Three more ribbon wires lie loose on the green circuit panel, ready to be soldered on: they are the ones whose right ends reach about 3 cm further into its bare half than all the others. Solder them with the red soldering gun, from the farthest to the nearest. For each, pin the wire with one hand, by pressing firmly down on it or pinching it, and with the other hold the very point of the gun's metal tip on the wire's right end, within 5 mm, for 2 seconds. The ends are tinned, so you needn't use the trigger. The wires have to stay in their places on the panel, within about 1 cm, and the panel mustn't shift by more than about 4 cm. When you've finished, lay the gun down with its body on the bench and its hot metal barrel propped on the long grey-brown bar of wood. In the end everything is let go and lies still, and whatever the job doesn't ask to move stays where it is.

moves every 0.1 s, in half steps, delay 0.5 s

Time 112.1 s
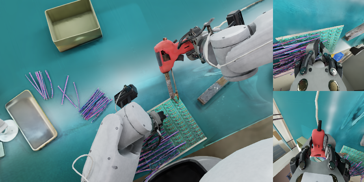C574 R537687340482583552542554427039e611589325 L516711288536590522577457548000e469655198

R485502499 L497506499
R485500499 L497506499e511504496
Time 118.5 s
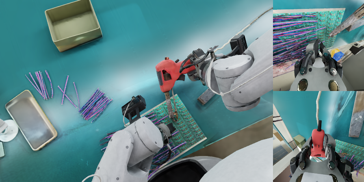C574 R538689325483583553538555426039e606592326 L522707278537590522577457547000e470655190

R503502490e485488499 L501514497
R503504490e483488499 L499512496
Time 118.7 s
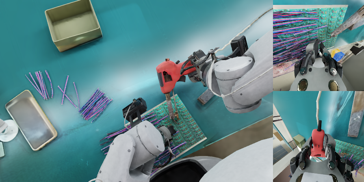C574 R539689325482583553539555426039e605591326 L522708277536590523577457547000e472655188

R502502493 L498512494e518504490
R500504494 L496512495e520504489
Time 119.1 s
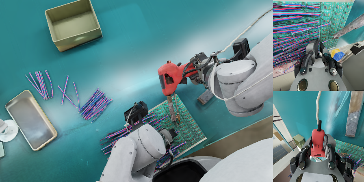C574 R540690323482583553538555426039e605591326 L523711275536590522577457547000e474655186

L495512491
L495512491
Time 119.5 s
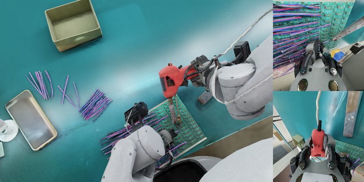C574 R540691322482583553539555426039e603590326 L523712276537590523577456546000e477656185

L495512491
L495512491
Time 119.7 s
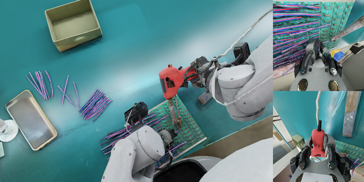C574 R541691321482583553539555426039e603591326 L523712276537590524577456546000e477656185

L495512491
R497502499 L495512491
R495506498 L495512491
R495506498 L495512491
R497504499 L495512491
R497502499 L495512491
L495512491
L495512491
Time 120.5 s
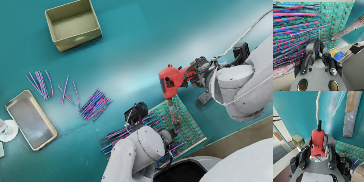C574 R540692321482583553539555426039e602591326 L523712276537590524577456546000e477656185

L495512491
L495512491
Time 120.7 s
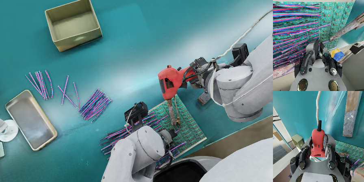C574 R540692321482583553539555426039e602591326 L523712276537590524577456546000e477656185

L495512491
L495512491
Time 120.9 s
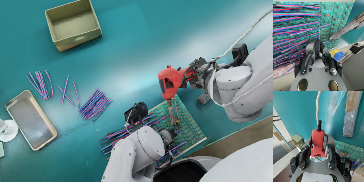C574 R540692321482583553539555426039e602591326 L523712276537590524577456546000e477656185

L495512491
L495512491
L495512491
L495512491
L495512491
L495512491
L495512491
L495512491
L495512491
L495512491
L495512491
L495512491
L495512491
L495512491
L495512491
L495512491
L495512491
R503494501 L497506497
R503488501 L501498502
R508480493 L502480495
R514478487 L506464487
R515484482 L516468471
R513492483e489480498 L521482461
R511496488e484480497 L517492464
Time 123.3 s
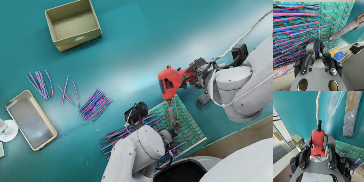C574 R540692321482583553539555426039e602591326 L523712276537590523577456547000e477656185

R507498489 L511506475e523500473
R507500489 L506518481e529500473
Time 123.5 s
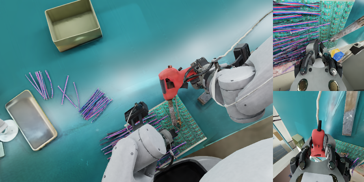C574 R540691320482583553539555426039e602590326 L523711275536590522577457548000e476656185

R507500489 L511518482
R508502491 L505516490
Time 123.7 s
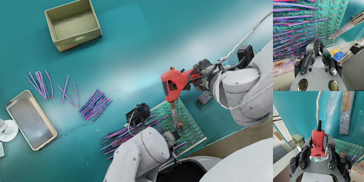C574 R542689318482583553538555426039e603589325 L525707272536590523577457548000e476655183

R508504491 L501516496
R508504491e487494498 L501516497
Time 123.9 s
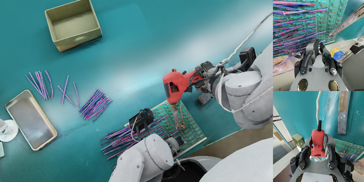C574 R543689317482583553538555426039e601587325 L526706269536590523577457547000e476655180

R506504492e485492499 L501510497e520502495
R502504495 L499508496e521502493
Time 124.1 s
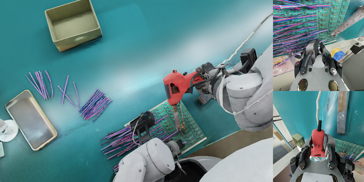C574 R543689316482583553538556426039e601587325 L527708267536590522577457547000e479655178

R502506493 L498510494
R504508492 L496514493
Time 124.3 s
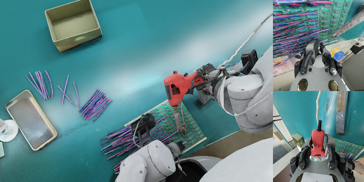C574 R544689315482583553538556426039e600587325 L528709267536590522577457547000e480655177

R504510494 L496516493
R503508497 L495514491
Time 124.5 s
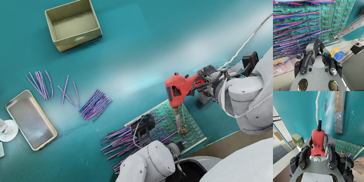C574 R545689314482583553538555426039e599587325 L528711267536590522577457547000e481655177

R502504499 L495514491
L495512491
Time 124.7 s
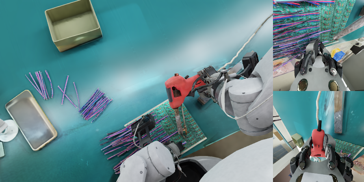C574 R545690314482583553538556426039e598587325 L528711267537590523577457547000e483655176

L495512491
L495512491
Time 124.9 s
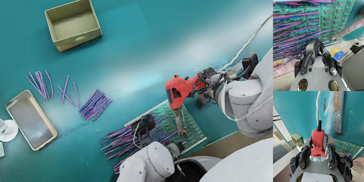C574 R545690313482583553538556426039e597587325 L528712267537590523577456546000e483655176

L495512491
L495512491
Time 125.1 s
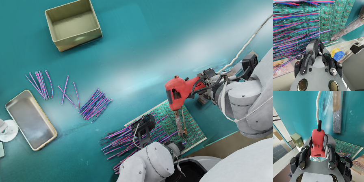C574 R545691313482583553538556426039e597588325 L528712267537590524577456546000e483655175

L495512491
L495512491
L495512491
R501504497 L495512491
R501506496 L495512491
R501506496 L495512491
R499506498 L494512489
R499504498 L494512489
L495512491
L495512491
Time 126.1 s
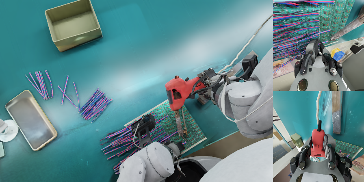C574 R545691312482583553539555426039e597588325 L528712267538590524577456546000e483655175

L493512492
L495512491
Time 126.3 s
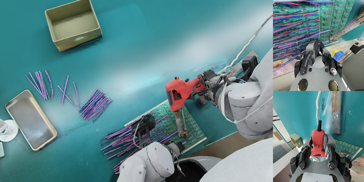C574 R545692312482583553539555426039e597588325 L528712267538590524577456546000e483655175

L495512491
L495512491
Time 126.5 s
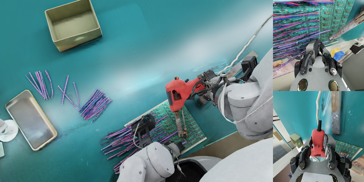C574 R545692312482583553539555426039e596589325 L528712267537590524577456546000e483655175

L495512491
L493512492
L493512492
L495512491
L495512491
L495512491
L495512491
L493512492
L493512492
L495512491
L495512491
L495512491
L493512492
L493512492
L495512491
L494512489
L494512489
R502490512 L497506497
R503480522497500499490 L501498504
R507480544486492490490 L497480503
R505484559478484484490 L494462502
R505488570479486488490 L483442506501500502540
R503494564482488489490 L473436507501500502540
R505500551486492490490 L470442512503502501540
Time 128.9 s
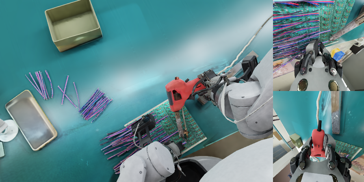C574 R545692313482583552539555426039e598588325 L528712267537590523577456547000e483655176

R505506551485490488490 L460450514503500501540
R505512551480486486490 L450450515502500499538
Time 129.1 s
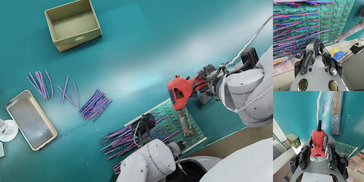C574 R546691316484588545547546425039e604584325 L528709267537590522577457548000e482655177

R503506546486492490490 L458462512501500502524
R502512548485490488490 L460472512501500502509
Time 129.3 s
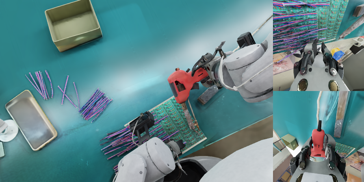C574 R546690320485591538552540425039e610581325 L527705267536591521577458548009e480655178

R503522547478482484490 L461472509
R507532557476482481490 L460476512e449480513
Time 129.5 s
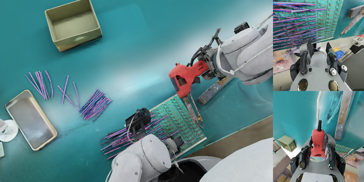C574 R547691326489595530559531425039e612579324 L523698268537591521577458548048e476655180

R505538553475482481490 L463480510
R504544543480484484490 L471486508
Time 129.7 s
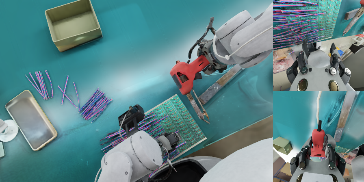C574 R548692330492597523564523426039e612579324 L519694269537590522577457548074e473654182

R503542533485490488490 L480490505e464480506
R499530517489494493490 L488494502e461480505
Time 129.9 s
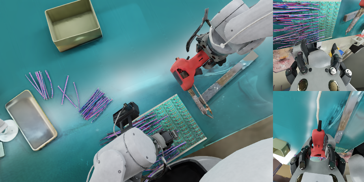C574 R548694334496599516569514429039e610579324 L516691270537590521577457548079e469653183

R499526511495498498490e465510497 L492498501
R498524507e467502496
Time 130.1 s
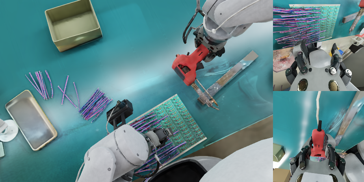C574 R549697339502600506575503434039e606582325 L512689271537590521577457548079e465651184

R503520509
R501516508 Le475484502
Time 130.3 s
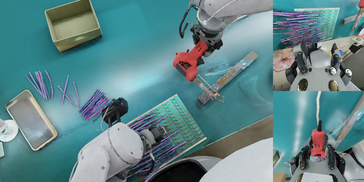C574 R550701343507600500578495438039e601586325 L510687272537590522577457548079e462650185

R503516501 Le470480504
R502514499e480498496 L496500499
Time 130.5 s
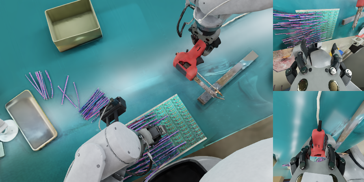C574 R550704345509600498579491439039e599588325 L509687272537590522577457548079e459648186

R501512502e475494496
R501508504
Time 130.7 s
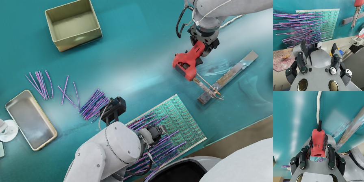C574 R549707346509600497579491440039e595589325 L509687272537591522577458548079e458648186

R500506506
R501508502 Le478484503
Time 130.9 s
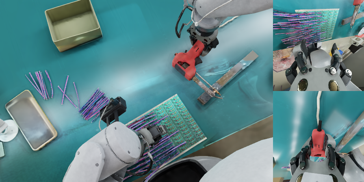C574 R549708346509600497579491440039e594590325 L509687272537590522577457548079e457647186

R502506499 Le480484503
Re489494498
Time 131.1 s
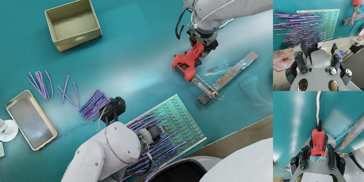C574 R550710346509600497579491440039e592590324 L508687272536591522577458547079e456646187

Re489494498
hold
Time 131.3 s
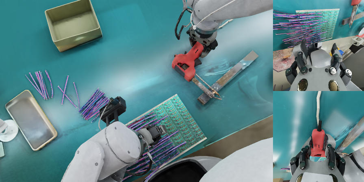C574 R549711347509600497579491440039e591590324 L509687272537591522577458547079e455646187

hold
hold
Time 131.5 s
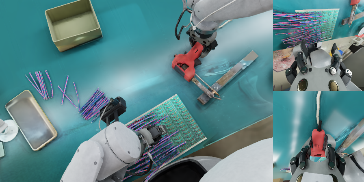C574 R550712347509600497579491440039e590590324 L509687272537590522577457548079e454645187

hold
hold
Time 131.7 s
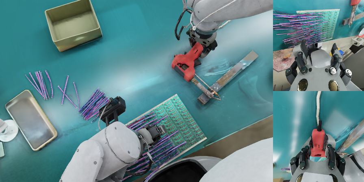C574 R550712347509600497579491440039e590590324 L508687272536591522577458547079e453645187

hold
R500498500500500500529
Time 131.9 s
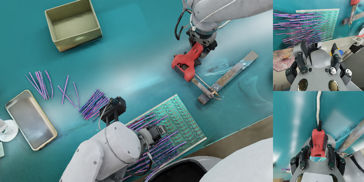C574 R550712347509600497579491440039e589590324 L509687272537591522577458547079e453645187

R498498501500500500529
R498500501500500500525
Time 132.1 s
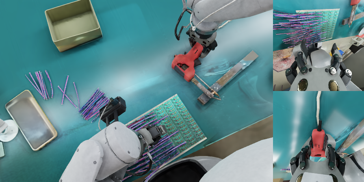C574 R550712347509600497579491440039e589590324 L509687272537591522577458548079e453644187

R499502498500500500507
hold
hold
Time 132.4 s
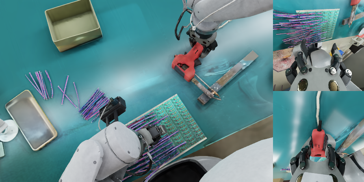C574 R550712346509600497579491440039e589590324 L509687272536591522577458548079e453644187

hold
R500482500
